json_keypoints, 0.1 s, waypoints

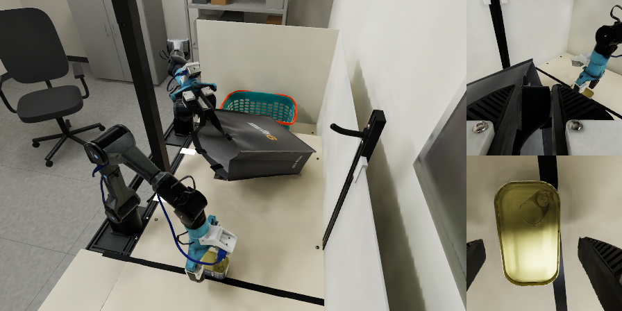R 302 -370 54, 10 0 -99, -11 -99 -1, 91. L 210 -9 334, 67 -71 -23, -73 -69 1, 25. Camera 464 -750 825, -16 73 -67, 98 22 0
{"right": {"points": [289.6, -369.7, 173.1, 307.8, -314.5, 54.4, 296.0, -424.9, 53.1]}, "left": {"points": [130.0, 76.5, 361.3, 193.4, -24.3, 334.3, 226.4, 6.8, 333.7]}}

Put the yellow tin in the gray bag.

{"right": {"points": [293.8, -367.7, 151.5, 311.6, -313.0, 32.2, 301.0, -424.4, 32.1]}, "left": {"points": [131.3, 76.2, 355.8, 206.6, -13.0, 325.9, 220.7, 1.2, 325.8]}}
